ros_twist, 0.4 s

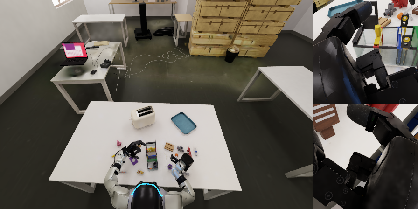R 272 -248 43, 0 -2 -100, 84 -54 1, 47, tips 3 56 133, 1 112 128, -40 44 61. L 308 75 142, -42 -89 19, -90 39 -18, 88, tips -10 -31 131, -11 -137 134, -41 -42 56. Camera -64 -54 1088, 67 3 -74, 4 -100 0

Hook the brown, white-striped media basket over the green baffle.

right_twist: {linear: {x: 0.000, y: 0.000, z: 0.000}, angular: {x: 0.01, y: 0.00, z: 0.01}}
right_gripper: {position: 0.054}
right_thumb: {thumb_x: 0.000, thumb_y: 0.000, thumb_z: 0.000}
right_index: {index_x: 0.000, index_y: 0.000, index_z: 0.000}
right_middle: {middle_x: 0.000, middle_y: 0.000, middle_z: 0.000}
left_twist: {linear: {x: 0.000, y: 0.000, z: 0.000}, angular: {x: 0.00, y: 0.00, z: 0.00}}
left_gripper: {position: 0.094}
left_thumb: {thumb_x: 0.000, thumb_y: 0.000, thumb_z: 0.000}
left_index: {index_x: 0.000, index_y: -0.002, index_z: 0.000}
left_middle: {middle_x: 0.000, middle_y: 0.000, middle_z: 0.000}
